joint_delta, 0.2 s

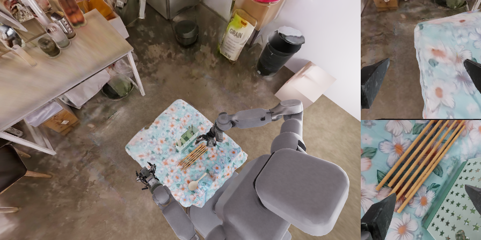R joints -44 28 -22 109 -26 5 -48, 341 -160 119, 14 42 -90, 72 58 38, 85. L joints 68 -72 -21 -101 -14 34 -2, 535 228 151, 80 -9 -59, -14 -99 -4, 88. Camera 216 200 1392, 26 -29 -92, -74 -67 0

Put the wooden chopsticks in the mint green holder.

R483509511455572486502501
